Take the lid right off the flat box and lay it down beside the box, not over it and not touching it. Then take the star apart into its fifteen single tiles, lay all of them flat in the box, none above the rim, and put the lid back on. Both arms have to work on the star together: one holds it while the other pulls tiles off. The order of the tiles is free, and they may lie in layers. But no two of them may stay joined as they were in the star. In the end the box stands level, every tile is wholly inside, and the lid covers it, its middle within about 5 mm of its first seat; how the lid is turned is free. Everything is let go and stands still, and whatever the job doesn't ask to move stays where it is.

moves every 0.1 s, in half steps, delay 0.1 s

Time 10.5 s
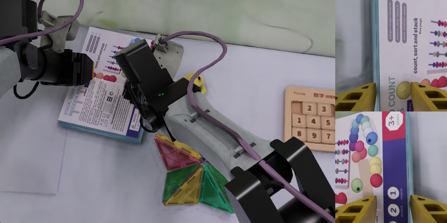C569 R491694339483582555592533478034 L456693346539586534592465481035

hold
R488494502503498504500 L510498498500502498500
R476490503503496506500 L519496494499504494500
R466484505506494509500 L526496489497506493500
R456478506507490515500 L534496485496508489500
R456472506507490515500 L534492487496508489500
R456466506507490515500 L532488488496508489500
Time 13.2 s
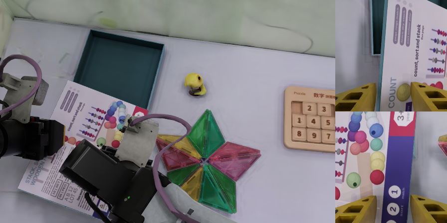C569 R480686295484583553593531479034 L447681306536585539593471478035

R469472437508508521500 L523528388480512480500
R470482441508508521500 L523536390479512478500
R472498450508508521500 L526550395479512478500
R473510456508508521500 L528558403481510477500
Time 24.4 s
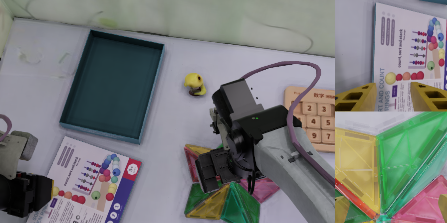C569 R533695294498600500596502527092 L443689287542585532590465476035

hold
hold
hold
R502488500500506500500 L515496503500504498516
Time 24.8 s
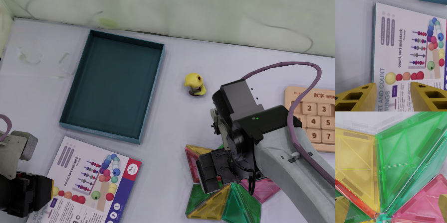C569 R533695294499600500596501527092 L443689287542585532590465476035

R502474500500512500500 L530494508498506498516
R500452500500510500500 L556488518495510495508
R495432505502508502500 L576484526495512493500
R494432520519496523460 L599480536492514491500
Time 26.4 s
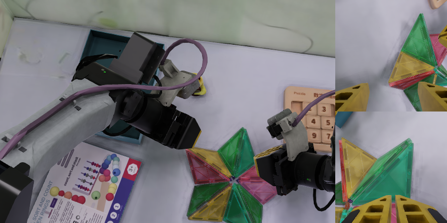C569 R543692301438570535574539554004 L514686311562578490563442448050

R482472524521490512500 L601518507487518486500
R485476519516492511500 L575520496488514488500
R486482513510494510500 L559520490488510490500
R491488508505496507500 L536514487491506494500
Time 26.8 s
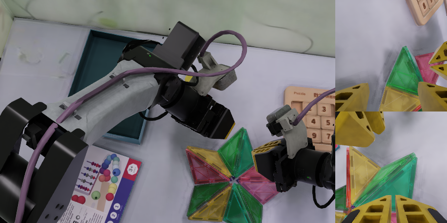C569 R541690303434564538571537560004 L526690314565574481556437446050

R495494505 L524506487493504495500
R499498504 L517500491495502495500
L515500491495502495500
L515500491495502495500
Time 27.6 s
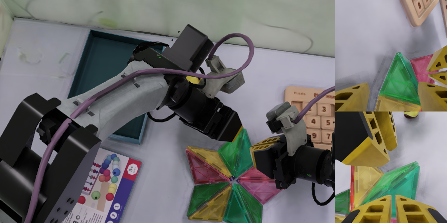C569 R541689304432562538569538561004 L529691312566572478553434447050

hold
hold
hold
R500512498500498498500
R498520498502496498500
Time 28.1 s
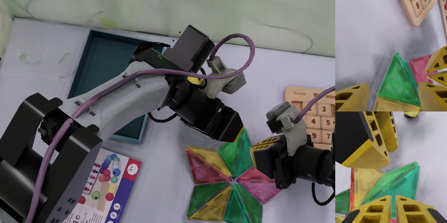C569 R541689304432562538569538561004 L529691312567571478553434447050

R498522498502496498500
R500522498
R499522496
R499524494
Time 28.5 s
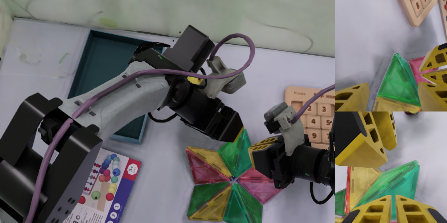C569 R540691304431563537568538562004 L529691312567571478553434447050

R498526492
R498526492
R499520494
R498514492
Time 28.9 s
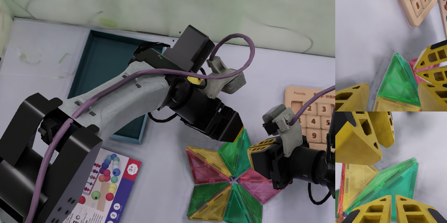C569 R540693304431563537568538563004 L529691312567571478553434447050

R498510492
R500510492
R500510490
R500510490
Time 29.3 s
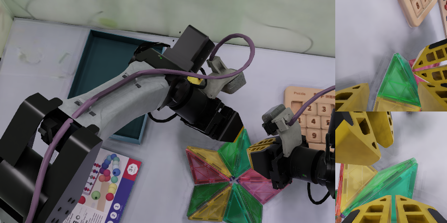C569 R540694304431562537568537563004 L529691312567571478553434447050

R500508492
R502504498
hold
hold
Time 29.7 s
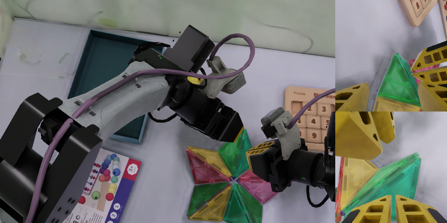C569 R540695303431563537568537563004 L529691312567571478553434447050

hold
hold
L504510489500498500500
L506516480500496500500
L506518478
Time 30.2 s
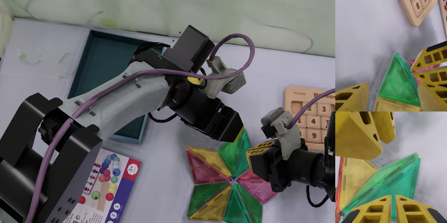C569 R540695303432563537568537563004 L529691312567571478553434447050

L511512484
L518502497504496497500
L519502502506496497500
L516506501
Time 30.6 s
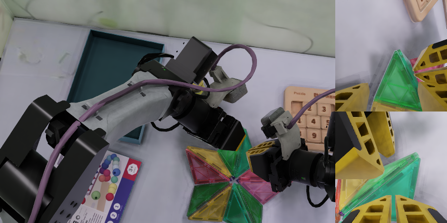C569 R540695303432563537568537563004 L531694309567570478553433448050

L514512499
L510514498
L508514500
L509512502
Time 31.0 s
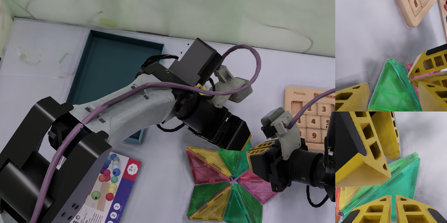C569 R540695303432563537568537563004 L533693309568570479552433448050

L505514503
L505512503
L505510505
L505508505
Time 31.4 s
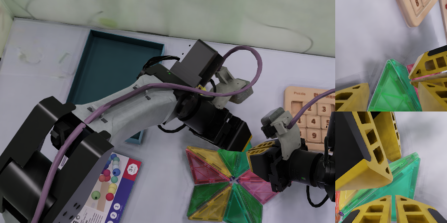C569 R540695303432563537568537563004 L533694309568570478553433448050

L505508505
L505506505
L505506505
L503502504
hold
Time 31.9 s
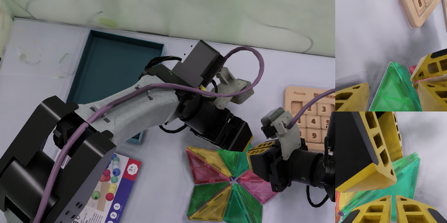C569 R540695303432563537568537563004 L534695309567571479554433448050

hold
hold
hold
hold
L500500500500500500463
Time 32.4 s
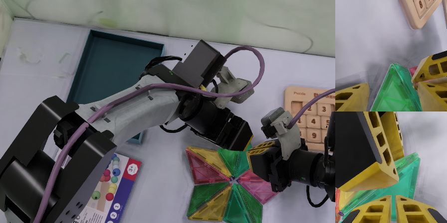C569 R540695303432563537568537563004 L534695310567571479554434448050

L500500500500500500463
L500500500500500500481
L500500498498500500484
L500500498498500500484
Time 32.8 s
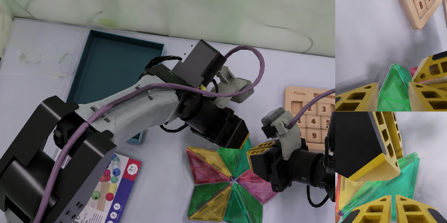C569 R540695303432563537569537563004 L534695310567571480554434448030

L500500498498500500484
R498502498 L498494500
R496506499 L499490504
R494506501 L497486505
R494506501 L497482507
R494506501 L496476511
R496506499 L498474511
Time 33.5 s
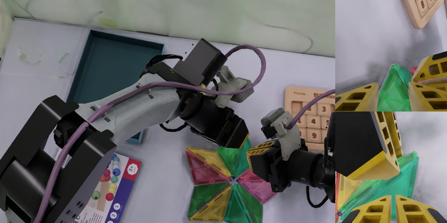C569 R540695303432563538569536563004 L534695310566572479556435449030

R496506499 L502476508
R496506499 L503478506501502494490
R496506499 L503478507502502491490
R496504499 L503478507502502491490
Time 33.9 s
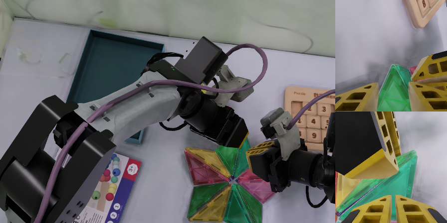C569 R540695303432563538569536563004 L533695310565573479557435449030

R498504498 L505478507502502491490
R498504498 L505478505502502491490
R500504498 L507478505500502492490
R500504498 L507480505500502492490
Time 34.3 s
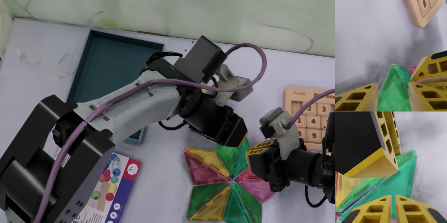C569 R540695304432563538569536563004 L533694310565573479557435449030

R499502496 L507482503503502493490
L499496496
L493506493
L491506496
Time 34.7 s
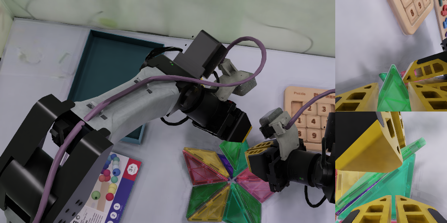C569 R540696304432563538569537563004 L535691312568570479553433448030

L491508494
L493508495
L493508497
L496506501
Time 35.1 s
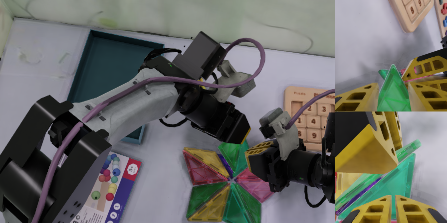C569 R540696304432563538569537563004 L534691311568570478553433448030

L496506503
L498504500
hold
hold
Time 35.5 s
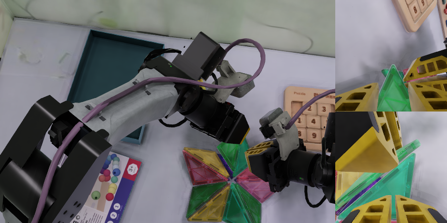C569 R540696304432563538569537563004 L534692311567571479554434448030

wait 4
L494488509
L489476518
L487472517
L486470521
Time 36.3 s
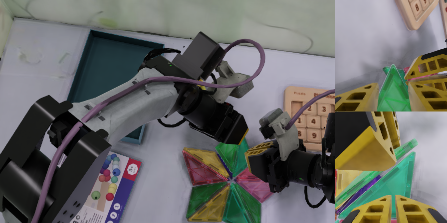C569 R539696303432563537569537563004 L533692311566572479555434449030

L485476517
L486480513
L488480511
L492480510
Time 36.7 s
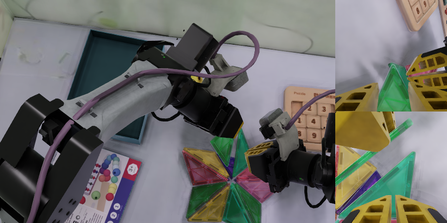C569 R539696303432563537569537563004 L530690313566572479556435449030

L496480509
L500482508
L503482507
L503482507
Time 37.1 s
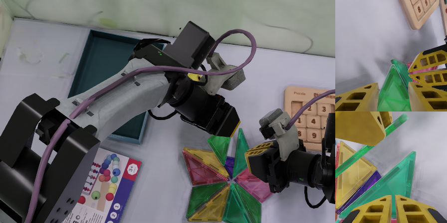C569 R539696303432563537569537563004 L529689314565573479556435448030

L503482507
L503486507
L502492502
L502496498
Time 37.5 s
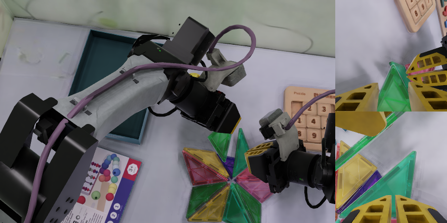C569 R539696303432563537569537562004 L529688315566572480555435448030

hold
hold
hold
hold
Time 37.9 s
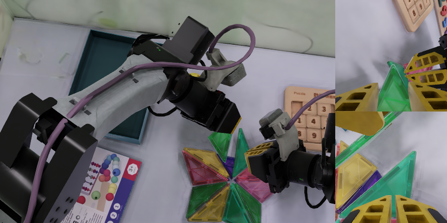C569 R539696303432563537569537563004 L529687315567571479554434448030

hold
R507484505 L485498507499494506490
R514468508 L470496512498490511490
R511452506 L441492524498480521490
R507444505 L417492533500472531490
R501454496478520504513 L399494538500464541490
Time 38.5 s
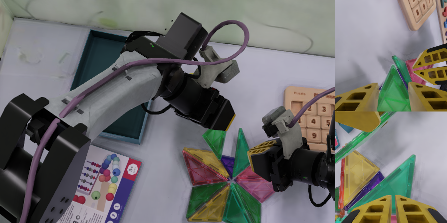C569 R540692303432563537568536563004 L525686316565573481559435452030

R500466492451542510513 L389500538497460545490
R502478489431562511507 L385510537493460550490
R504484487419572514500 L381516536493458550490
R505490483415578513500 L376520534492458553490
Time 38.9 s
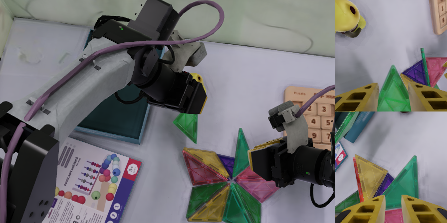C569 R540686302436568536576549543016 L510683323555583492576446463030

R508492480413582513500 L374520531492458553490
R508496478413582513500 L374518533494458552490
R508496476413584513500 L376522532494458552490
R508496476412582511500 L375528528494458554490
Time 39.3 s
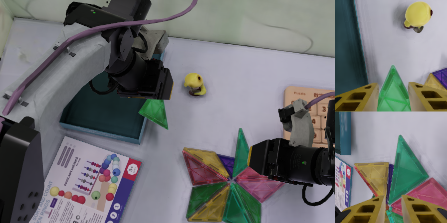C569 R541685298443577528578562491016 L493684329538593499591463480030

R506498476412582511500 L375534528492458554490
R505504475411582511500 L381546525492458553490
R504508471409582512500 L388556524490460551490
R504510469409582512500 L411568515488466543490
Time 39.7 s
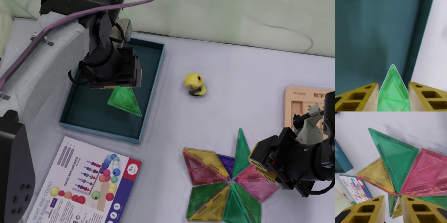C569 R541684294446582517561553441016 L477684335519598505598481498030

R502510469408580510500 L430572508487472539490
R503514475408580510500 L453574499489480529490
R502518481408580510500 L467578496492486522490
R502514487434558507500 L472582491493490518490
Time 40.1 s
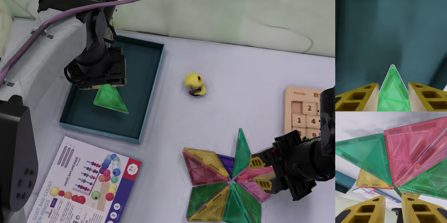C569 R541686290444583502530522407016 L470690337507600504599493509030

R500504492458538504500 L473584487491492516490
R501496496478522502500 L475572487492492514490
R502496498486512503500 L478558490492494514490
R502496500490508502500 L478546490494494513490
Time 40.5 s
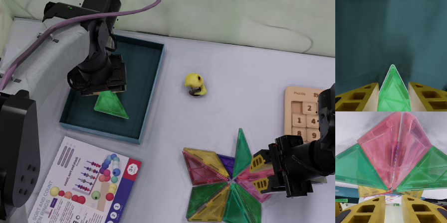C569 R540688288443582496512504401016 L470696336506600503599494510030

R502498500490506502500 L478542490492494514490
R502498500492504502500 L477542486492494514490
R500502500494502501500 L477540486491494514490
L477540484491494514490
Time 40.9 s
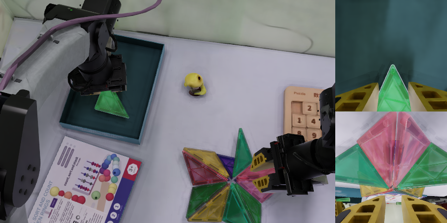C569 R541687289442581495510501400016 L469697337505600505599494510030

L479534486490494512490
L486522489493496507490
L491508496
hold
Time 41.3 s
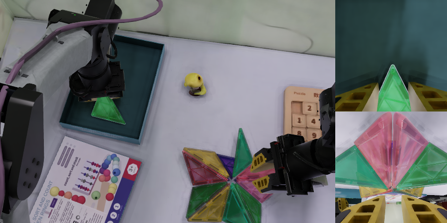C569 R541687288442581494509500400016 L467701335500600501599500513030

hold
hold
hold
L502498500500500500514
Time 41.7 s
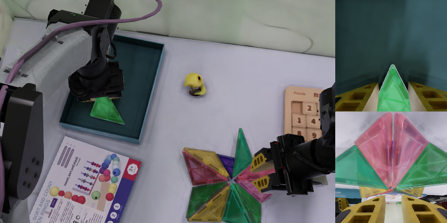C569 R541687288442581494509500400016 L467702335500600501599500513030

L502498500500500500510
L502498500500500500507
hold
hold
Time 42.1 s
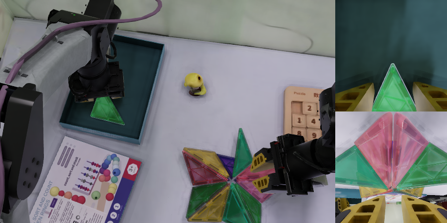C569 R541687288442581494509500400016 L467702335500600501599500513039

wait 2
R500508500500502500500 L502486502
R500518502500504500500 L502476502
R500524502 L502458502
R498528498 L503440506
R497528496 L513436502503504493491
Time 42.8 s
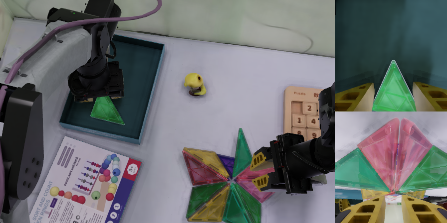C569 R541689289442581495509500400016 L466699335499600499599501513039

R497528496 L522436496502506489491
R499522496 L548440483498510480495
R499518496 L572440472495514473500
R499512494 L565448477497512474500
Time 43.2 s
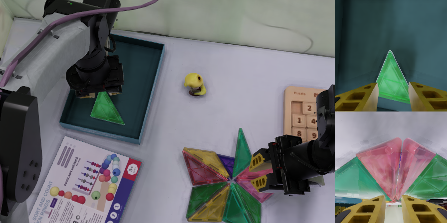C569 R541691289442581495508500400016 L468695334502600497599498513031

R499512494 L576452473496514470500
R498510492 L582452470496516468500
R498510492 L590452470495516466500
R499508494 L600452468495518462500
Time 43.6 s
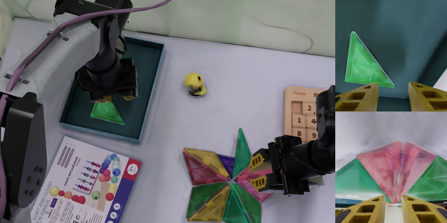C569 R540692289441581495508500400016 L479692329514599491599487507030

R500504498 L603454466494518460500
L601458464494518460500
L603462464494518460500
L605464463492518459500
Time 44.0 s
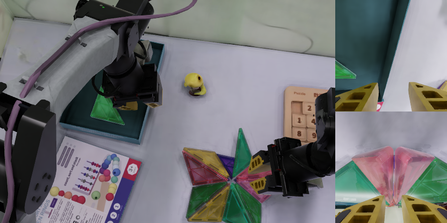C569 R540693289441581495507500400016 L491690325526596486597474502030

L603468466494516458500
L604474468492516457500
L606482467492516457500
L604488468490516459500
